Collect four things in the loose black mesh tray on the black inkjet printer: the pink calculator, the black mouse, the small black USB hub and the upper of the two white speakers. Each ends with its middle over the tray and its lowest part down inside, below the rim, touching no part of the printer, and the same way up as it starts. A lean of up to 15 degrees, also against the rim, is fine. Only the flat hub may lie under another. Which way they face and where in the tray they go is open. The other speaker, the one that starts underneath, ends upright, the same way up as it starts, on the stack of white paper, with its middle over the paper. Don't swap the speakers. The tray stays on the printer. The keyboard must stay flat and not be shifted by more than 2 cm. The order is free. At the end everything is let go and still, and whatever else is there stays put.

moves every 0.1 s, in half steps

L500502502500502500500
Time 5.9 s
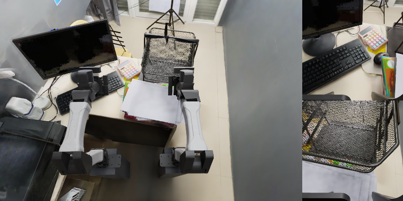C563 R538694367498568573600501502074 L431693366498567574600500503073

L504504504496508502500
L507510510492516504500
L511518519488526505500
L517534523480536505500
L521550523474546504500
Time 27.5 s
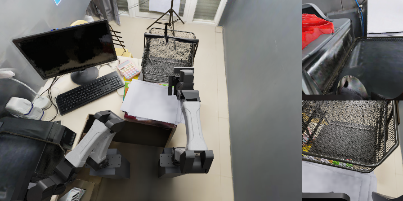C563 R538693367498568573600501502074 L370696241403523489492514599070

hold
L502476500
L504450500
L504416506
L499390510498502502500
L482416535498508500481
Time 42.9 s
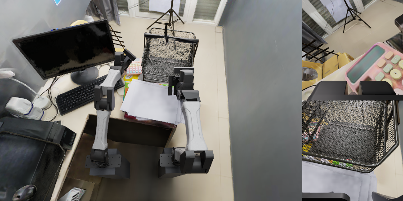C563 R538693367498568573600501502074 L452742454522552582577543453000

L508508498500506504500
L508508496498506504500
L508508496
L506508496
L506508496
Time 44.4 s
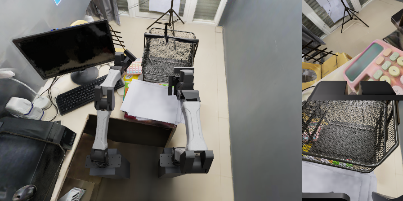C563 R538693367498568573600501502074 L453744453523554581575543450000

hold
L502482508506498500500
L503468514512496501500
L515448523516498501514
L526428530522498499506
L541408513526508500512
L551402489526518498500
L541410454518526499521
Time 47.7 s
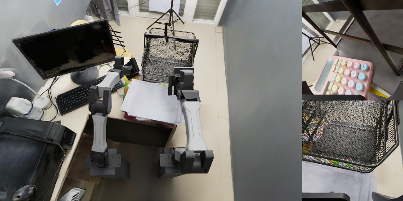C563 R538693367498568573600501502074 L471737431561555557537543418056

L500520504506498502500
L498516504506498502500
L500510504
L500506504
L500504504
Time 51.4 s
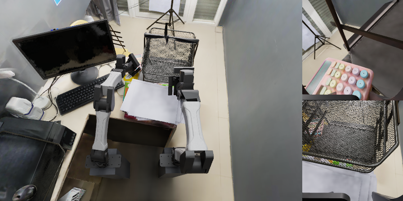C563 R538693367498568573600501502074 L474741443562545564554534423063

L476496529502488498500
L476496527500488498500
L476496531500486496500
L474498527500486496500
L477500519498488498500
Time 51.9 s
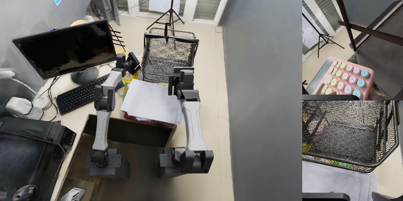C563 R538693367498568573600501502074 L473741447559544567558534426063

L479498515500492498500
L481498515500494498500
L481498513500494498500
L481498513500494498500
L483498509
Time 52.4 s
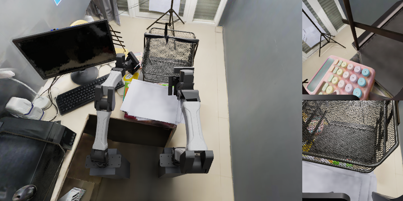C563 R538693367498568573600501502074 L471741448558544569560534428063

L488498505
L496498502
hold
L506500498
L506500498
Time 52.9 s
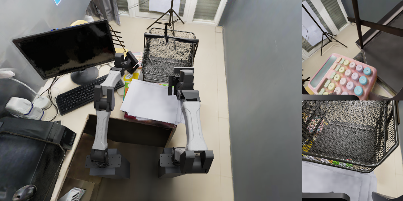C563 R538693367498568573600501502074 L469741449557544570561534429063

L506500496
L504502496
L504502496
L504502496
L504502496
L502502496
L502502502498498498500
L502502508498494494500
L501500514498490492500
L501500518499486490500
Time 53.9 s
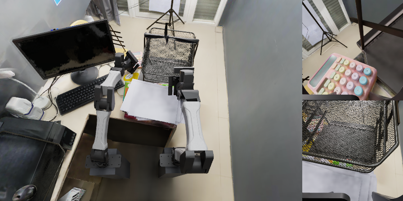C563 R538693367498568573600501502074 L469741450556543570564531430063

L501498522501486490494
L500498526501484490494
L502496530505486490494
L502496528504488492500
L505498524504490494500
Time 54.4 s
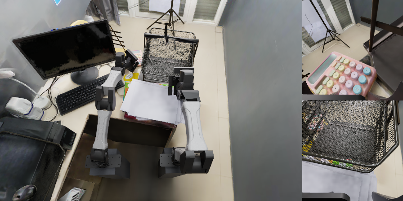C563 R538693367498568573600501502074 L469742453553541574570527434057

L505496524504492494500
L505498524504492494500
L503500520504494494500
L501500512502496496500
L502500508
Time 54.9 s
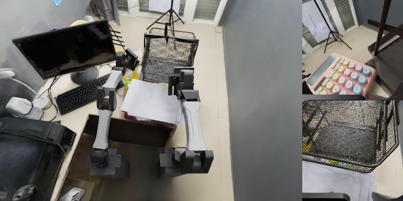C563 R538693367498568573600501502074 L470741456552539576573526437057

L502500506
L502500506
L500502504
hold
hold
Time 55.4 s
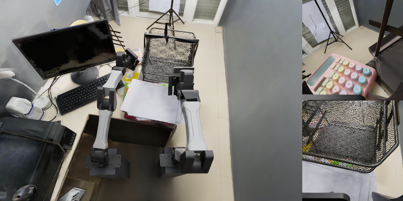C563 R538693367498568573600501502074 L470741457552538577574526437057

hold
L496498506509504513500
L491496510519510525500
L489494511524516535495
L487492513528518542495
L487494511527520544491
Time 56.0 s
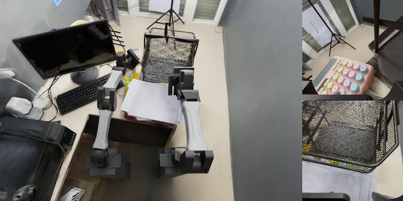C563 R538693367498568573600501502074 L468741458551538577565541436049

L487496509527522546500
L488500507525522546490
L490502503523524545500
L490506501521524547492
L490510497519524547500
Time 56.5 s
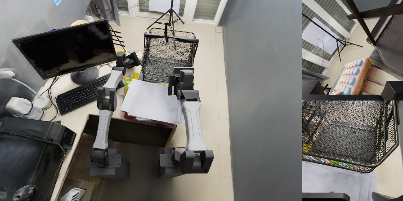C563 R538693367498568573600501502074 L466739461550538577546564439037

L492512496517524547493
L492516494513524547500
L494520492511526547493
L497520490511526547500
L497518490511526547482
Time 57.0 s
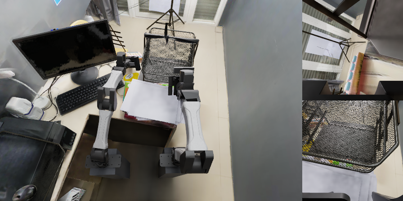C563 R538693367498568573600501502074 L465738462550541576516582445023

L497518490513526547484
L499520488506520534481
L499522488501514522483
L499522488495508512484
L499520488494506508484
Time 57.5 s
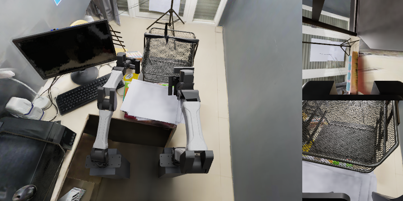C563 R538693367498568573600501502074 L464738462550544575497587450016

L499520488494504504490
L499518488492504504490
L501518488492502502490
L503518488492502502490
L503518488492502500490
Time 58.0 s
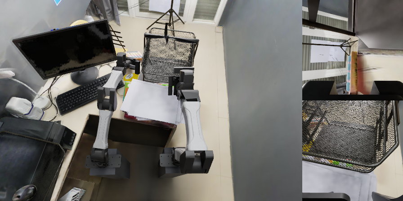C563 R538693367498568573600501502074 L464738462550544574495587451016

L501518490492502500490
L501518490490500499490
L503516488490500499490
L503518488490500499490
L499516490490500499490
L499516490490500499490
L501516490490500499490
L503514490492500498490
L500514492492500498490
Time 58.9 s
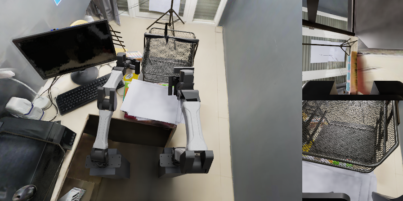C563 R538693367498568573600501502074 L464738462550545574494587451016

L500514492494500498490
L500514494494500498490
L502514494494500498490
L500514494494500498490
L500514494494500498490
L500514494494500498490
L502514494
L502514494
L502494500498500498490
L502476506504500498490
L503454512508500496490
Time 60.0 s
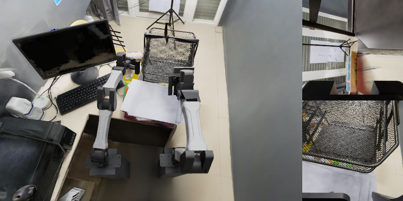C563 R538693367498568573600501502074 L464738462550545574494587451016

L503434518514500497490
L502406526524500495490
L504382534534500496490
L504350528543506493490
L504352528544506495490
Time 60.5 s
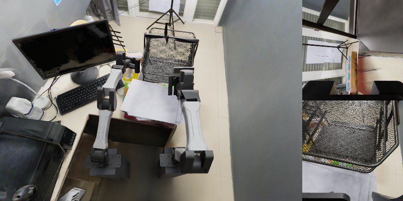C563 R538693367498568573600501502074 L465736461552547572496585447016

L504356528546506497490
L504360532546504497490
L504328528554510495490
L502328530554508495490
L502330530554508497490
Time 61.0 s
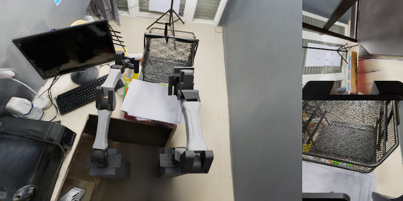C563 R538693367498568573600501502074 L466734459556546569498584446016

L502336538556504499490
L500338540556502501490
L499340542556502501490
L499340542556502501490
L499342542556502501490
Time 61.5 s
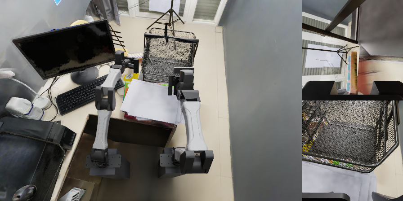C563 R538693367498568573600501502074 L466734458557546568498584446016

L499346542556502501490
L497354542554500501490
L499340512553514493490
L497334484551528485490
L497340450545538481490
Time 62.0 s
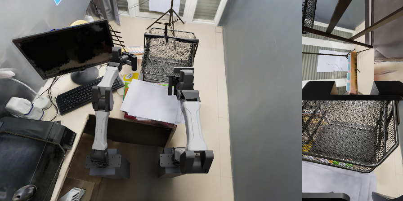C563 R538693367498568573600501502074 L466717456563536568497590456016

L498352436543540481490
L501376422537534482490
L505398410533528486490
L509424410527516490490
L507438420524506493490
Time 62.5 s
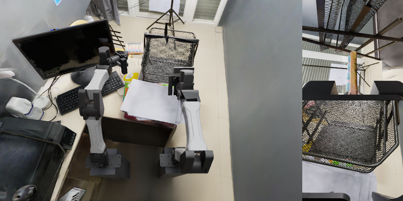C563 R538693367498568573600501502074 L463697437576524561500593464016

L502442430524498495490
L498456460522496497490
L492460461522492497490
L486462459520486497490
L479470443516482497490
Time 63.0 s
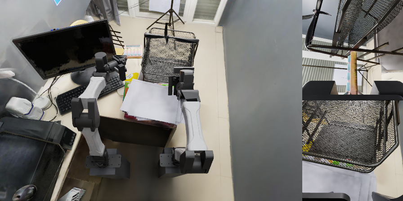C563 R538693367498568573600501502074 L462690422575522563501594466016

L482468465516484497490
L472460470520482499490
L462464470520478499490
L449476453514474499490
L456480471514478499490
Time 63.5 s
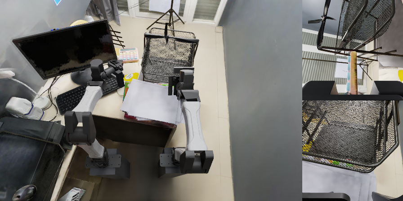C563 R538693367498568573600501502074 L457684409569521570504595468016

L445478479514476499490
L435486480512474499490
L422496469510470499490
L437498482510474499490
L435496488510474499490
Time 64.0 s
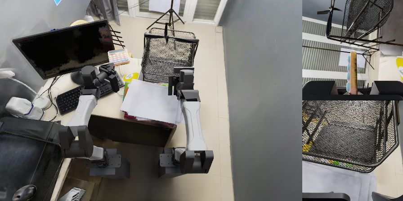C563 R538693367498568573600501502074 L446679400559519579507596472016

L428500490508474498490
L413508483506470498490
L426508490506476498490
L428506490506476500490
L429506488506476500490
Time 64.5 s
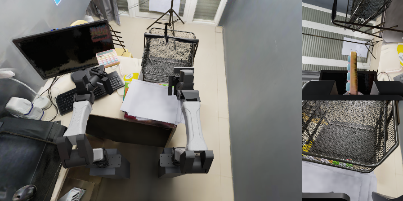C563 R538693367498568573600501502074 L433678394548518586511596474016

L417510481504472500490
L431510488506476500490
L429510488506476500490
L427512488504476498490
L413512481504472498490
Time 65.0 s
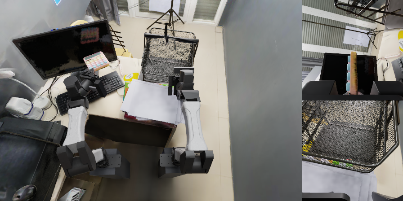C563 R538693367498568573600501502074 L421677388536518591514596475016

L429510488504476500490
L429508488506476500490
L427510486504476500490
L413512479504472500490
L427512486504478500490
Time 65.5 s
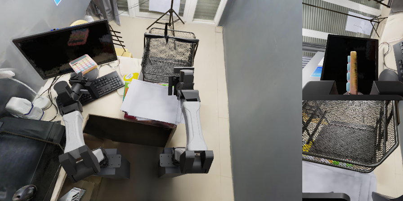C563 R538693367498568573600501502074 L406676380520518596518596478016

L431510484504478500490
L429510478504476500490
L418510469504472500490
L431510478506476500490
L433508476506476500490
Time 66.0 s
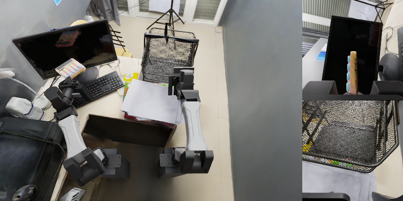C563 R538693367498568573600501502074 L394675373507518598521596481016

L432510470504474500490
L420508457504470500490
L432508470504474500490
L436508466504474500490
L436512462504472500490
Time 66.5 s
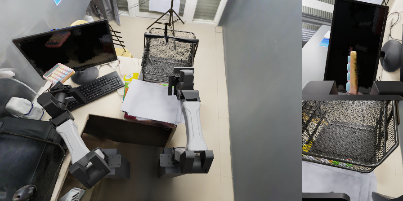C563 R538693367498568573600501502074 L384674364493518598523596484016

L427512448504468500490
L436512460504472500490
L438508460504472500490
L437510456502470500490
L429512442502466500490
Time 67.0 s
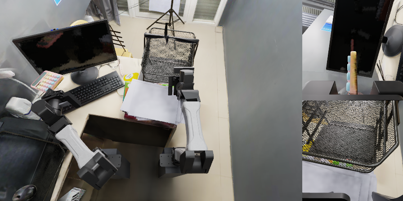C563 R538693367498568573600501502074 L374673352476518595526596489016

L439512456502472500490
L439512456504472500490
L435512452502472500490
L425512439502466500490
L437508454504472502490
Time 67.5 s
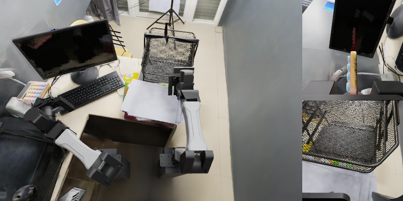C563 R538693367498568573600501502074 L365673339458519589529596493016

L443506454504472502490
L441504446504470502490
L434506430504464502490
L445506449504472502490
L451508447504472502490
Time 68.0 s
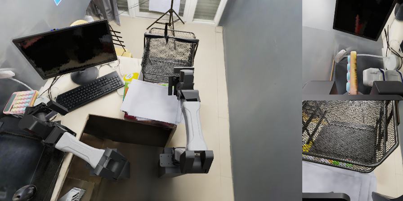C563 R538693367498568573600501502074 L358672327444518580529596499016

L454510439504470502490
L450510427504464502490
L455510417502460502490
L461510416502460502490
L465512416502462502490
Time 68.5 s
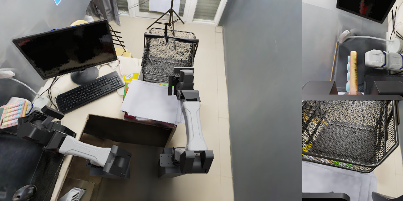C563 R538693367498568573600501502074 L355672311429518568528596504016

L471514412504460502490
L475516410504460500490
L479516413502460500490
L481514411502460500490
L481514409502460500490
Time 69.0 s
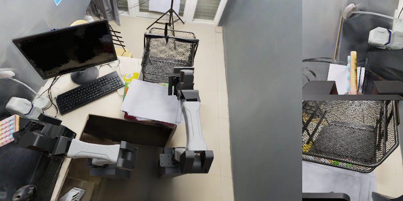C563 R538693367498568573600501502074 L356672294415518549526596511016

L482518407502462500490
L482518405502460500490
L482516405502460500490
L481514409502462502490
L476522406502462502490
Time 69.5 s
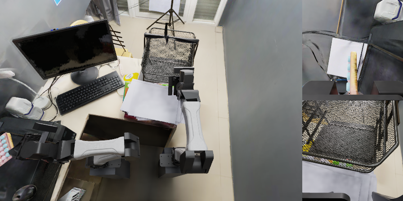C563 R538693367498568573600501502074 L358673276406519527524596517016

L468532406502464502490
L466528432502472504490
L452532457502482506490
L443526477501490512490
L441522482499492514490
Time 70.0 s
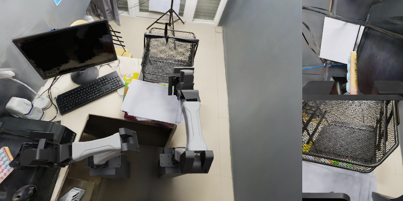C563 R538693367498568573600501502074 L357681267404524515527594521016

L443518487499494516490
L449506489499494518490
L453498489499494520490
L457498489499494518490
L458500491499494516490
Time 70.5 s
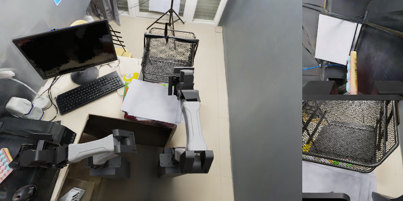C563 R538693367498568573600501502074 L352687267404523515526594521016

L465498490499494514490
L467502490499494512490
L469508490499494512490
L468514492499494510490
L470512492501496510490
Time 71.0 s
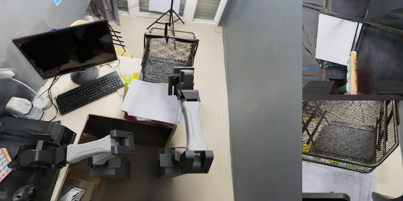C563 R538693367498568573600501502074 L350687267403521514524595521016

L472510492502496508490
L474508492502496508490
L476508493502496508490
L477508491502494506490
L477508491502494506490
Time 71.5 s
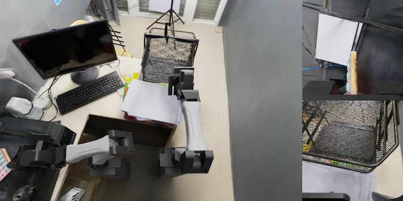C563 R538693367498568573600501502074 L349688267403520514523595520016

L480506493502496506490
L488504495502496506490
L494500498
L496498498
hold
